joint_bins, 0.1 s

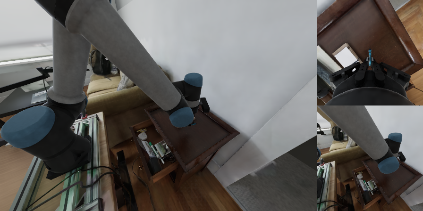R joints -201 -56 110 -150 -92 14, 600 -91 80, 8 -6 -99, -57 -82 0, 8. Camera 270 -356 547, 33 69 -64, 89 -46 -3

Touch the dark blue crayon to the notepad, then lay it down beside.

132 130 133 112 124 131 0
